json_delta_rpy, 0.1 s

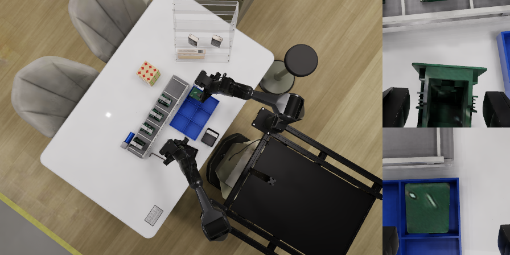R 413 -213 151, 42 4 -91, 2 -100 -3, 69. L 384 116 122, 50 -5 -86, -13 -99 -2, 50. Camera 326 31 1187, 3 -4 -100, -83 -56 0

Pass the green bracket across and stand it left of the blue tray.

{"right": {"grip": 0.78}, "left": {"position": {"x": 4.1, "y": -1.8, "z": -5.5}, "rotation": {"roll": 0.1, "pitch": -0.1, "yaw": 3.2}, "grip": 0.39}}
